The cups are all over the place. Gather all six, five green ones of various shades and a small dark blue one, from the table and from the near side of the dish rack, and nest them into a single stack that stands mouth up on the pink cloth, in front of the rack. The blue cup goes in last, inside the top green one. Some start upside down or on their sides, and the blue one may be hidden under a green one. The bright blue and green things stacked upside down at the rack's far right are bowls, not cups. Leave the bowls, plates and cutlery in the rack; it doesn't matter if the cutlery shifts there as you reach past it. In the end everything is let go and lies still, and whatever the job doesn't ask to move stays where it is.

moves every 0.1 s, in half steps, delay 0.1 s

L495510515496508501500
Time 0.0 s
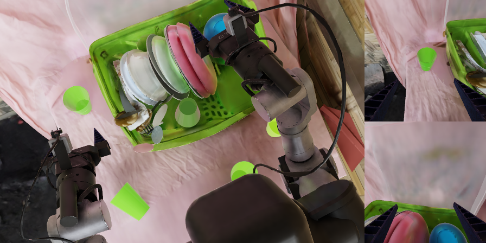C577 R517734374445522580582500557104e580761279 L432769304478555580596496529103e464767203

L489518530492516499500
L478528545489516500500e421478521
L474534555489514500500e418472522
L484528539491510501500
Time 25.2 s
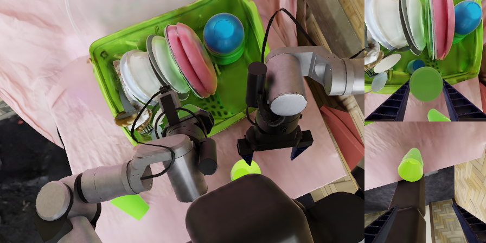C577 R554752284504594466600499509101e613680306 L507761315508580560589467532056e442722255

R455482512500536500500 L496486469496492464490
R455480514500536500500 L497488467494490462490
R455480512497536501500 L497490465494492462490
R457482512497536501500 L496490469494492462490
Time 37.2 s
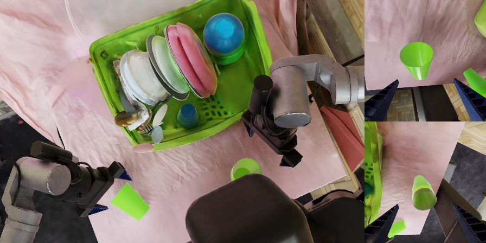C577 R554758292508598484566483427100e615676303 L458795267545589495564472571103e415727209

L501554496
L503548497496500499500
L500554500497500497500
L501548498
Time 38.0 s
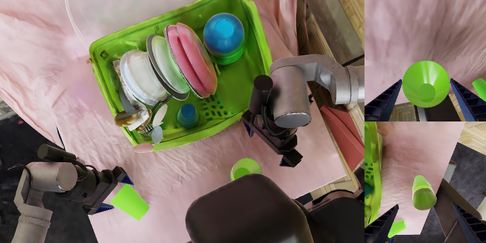C577 R554758292508598484566483427100e615676303 L458811267547588493563472572082e419734211

L502502501500500500486
L502488501500500500486
L503474499500500500486
L511458504513512498490
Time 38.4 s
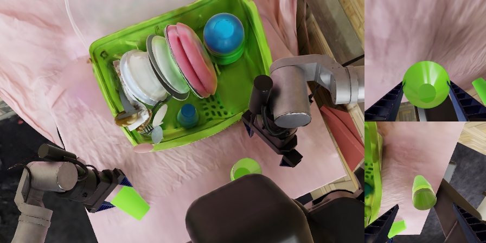C577 R554758292508598484566483427100e615676303 L459810267547588493564472572075e419733211

L522450510526524499490
L539434510529528497490
L552422510529526497490e495492485
L557416514529528495490e497494490
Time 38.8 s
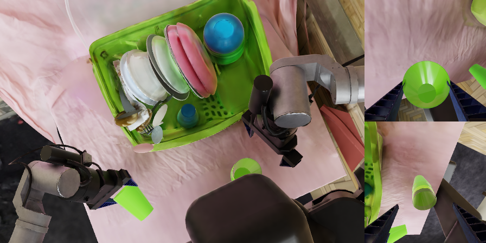C577 R554758292508598484566483427100e615676303 L465798268547588500573461556075e416730209

L557418512529528495490
L559420513530528498490
L559420513530526498490
L561420513529526497490
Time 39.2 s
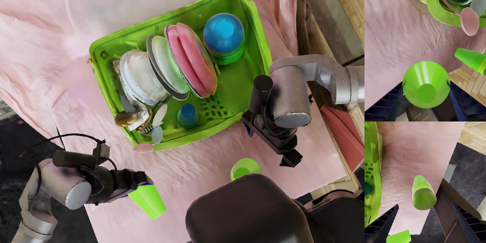C577 R554758292508598484566483427100e615676303 L478779271551586509581449528075e415728209

L561420513529528497490
L564420512531528496490
L564422512531528496490
L566422513529528497490e512502549
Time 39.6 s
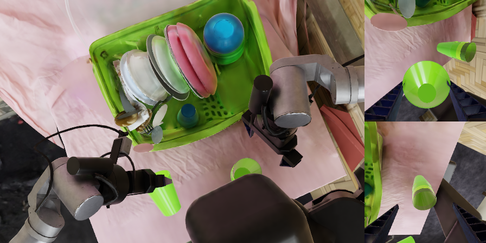C577 R554758292508598484566483427100e615676303 L489766273555582516583444504075e416726214

L566422513529528497490e516502557
L566424513531528496490
L564426510531528496490
L552440508529526497490
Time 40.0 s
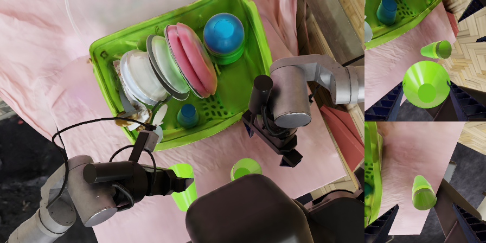C577 R554758292508598484566483427100e615676303 L502750275560577521580444476075e418725224

L538454505529526497490
L520476503518516498490
L508492501507504498490
hold
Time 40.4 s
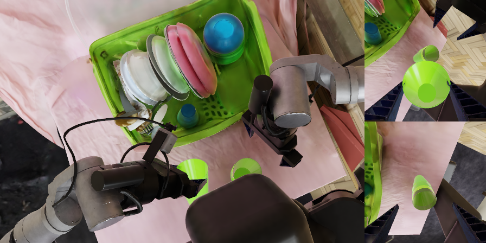C577 R554758292508598484566483427100e615676303 L509743276564573523574449457075e420724230

hold
hold
hold
L516496510511508498490
L534494516522518497490
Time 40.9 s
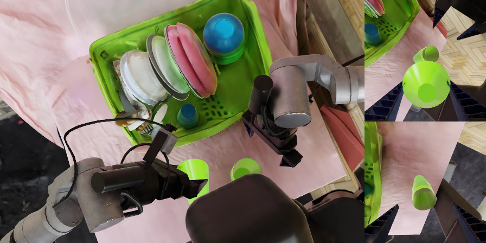C577 R554758292508598484566483427100e615676303 L510743277565572525573449455075e421725230

L554498515527522497490
L567500515527520497490
L547500506515514499490
L548504502517514500490
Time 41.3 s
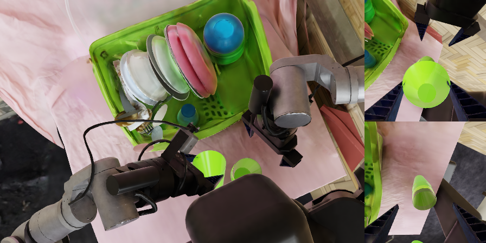C577 R554758292508598484566483427100e615676303 L520742280570566528565457438075e425729234

L561506507523518500490
L547506498515514499490
L547510498517512500490
L561516501525516500490
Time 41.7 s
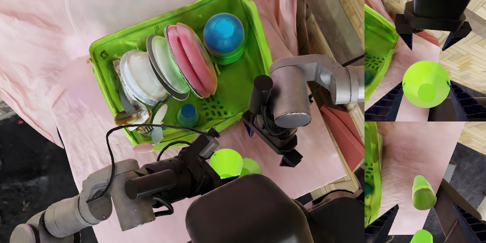C577 R554758292508598484566483427100e615676303 L530743282573562530559466427075e430732239

L548514491515514499490
L543520492516514502490e530530506
L556528499525516502490e538538505
L544522490515512501490
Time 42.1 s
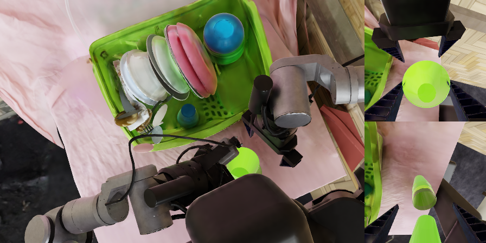C577 R554758292508598484566483427100e615676303 L540746282575557532551479417075e436737241

L528528493516512502490
L527538497527516503490
L520554492522516504490
L508558494518514502490
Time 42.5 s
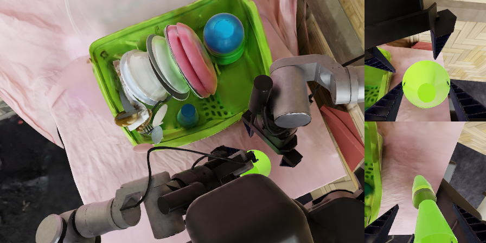C577 R554758292508598484566483427100e615676303 L547752281578553533542494410075e439743238

L499562497510506501490
L497560497
L499538497
L498532499
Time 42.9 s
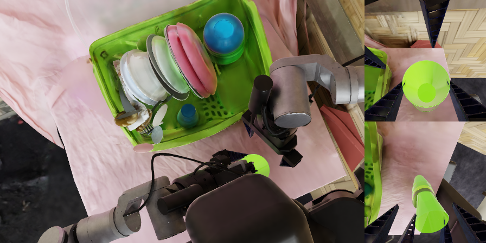C577 R554758292508598484566483427100e615676303 L547764280579551533539500408075e438747230

L498532499
L498530499
L498524499
L498522499
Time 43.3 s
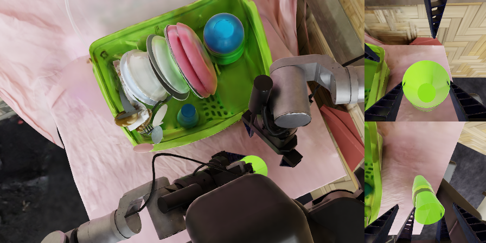C577 R554758292508598484566483427100e615676303 L547768281579551534539501408075e438749228

L498522499
L498516499
L498514499
L498516499e506510489
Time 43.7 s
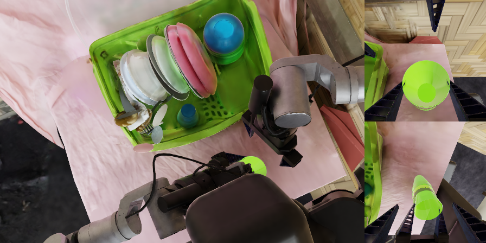C577 R554758292508598484566483427100e615676303 L547771281579551534539501408075e438750226

L498516499e506510489
L500512500
L502506501500500500528
L502504501500500500528
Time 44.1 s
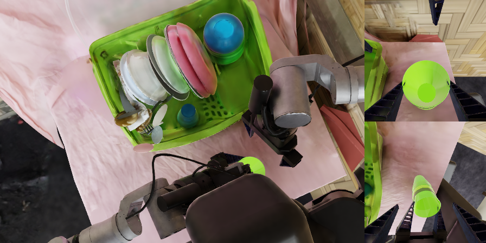C577 R554758292508598484566483427100e615676303 L547774281579551534539501408081e438751224

L500502500500500500520
hold
hold
hold
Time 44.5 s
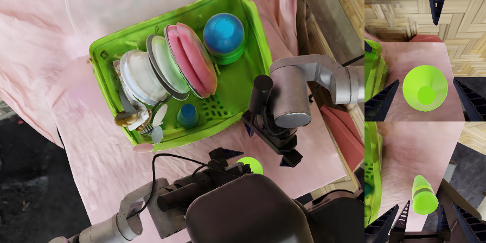C577 R554758292508598484566483427100e615676303 L547774281579551534539501408101e438751225

L495484496
L489466494
L482460504492488504500
L476466513483478505500
L473466522483474505478
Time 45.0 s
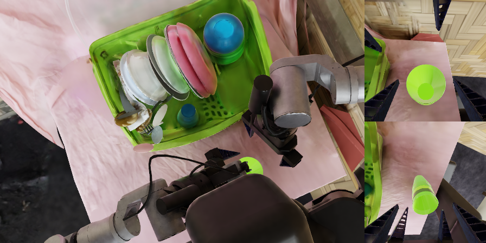C577 R554758292508598484566483427100e615676303 L544769281576554535544496410101e438750226

L466470530483472505478
L459470538486476504487
L452470545488480504500
L448472550490480505500
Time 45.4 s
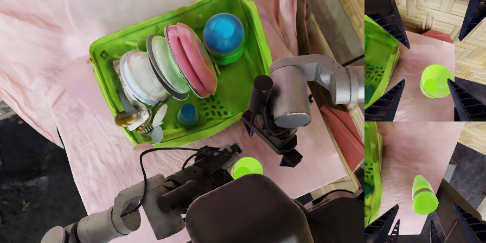C577 R554758292508598484566483427100e615676303 L537763287567561541560487421079e439747232

L447482553492478506500e499484521
L448490556490476505500e502488518
L457492550490480503500
L460504554490478503500
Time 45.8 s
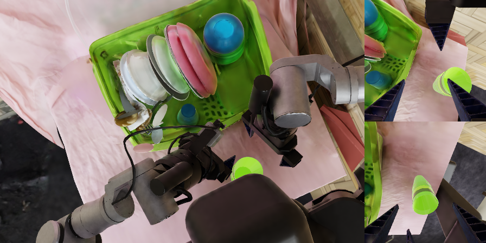C577 R554758292508598484566483427100e615676303 L527760297559567546572484432079e439744237

L461518556488472504500
L473516541492480506500
L481528536492482506500
L482546540490476505500
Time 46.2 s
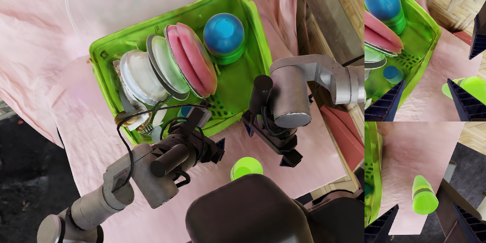C577 R554758292508598484566483427100e615676303 L519764308548572550583482447079e441742241

L485540531492482506500
L489540526492480506500
L489548532489472507500
L488552528488468509500
